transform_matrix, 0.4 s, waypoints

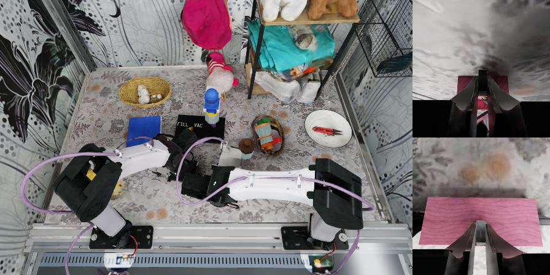R 161 -26 67, 63 -14 -76, -23 -97 -1, 10. L 183 59 17, -7 -25 -96, 97 -25 -1, 9. Camera -117 6 852, 50 3 -86, 1 -100 -3
right matrix: 0.737 -0.234 0.634 0.161 -0.187 -0.972 -0.142 -0.026 0.649 -0.013 -0.760 0.067; gripper: 0.010
left matrix: 0.238 0.969 -0.073 0.183 0.935 -0.249 -0.253 0.059 -0.263 -0.008 -0.965 0.017; gripper: 0.009

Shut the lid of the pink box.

right matrix: 0.739 -0.252 0.624 0.147 -0.194 -0.968 -0.161 -0.022 0.645 -0.002 -0.764 0.044; gripper: 0.007
left gripper: 0.000
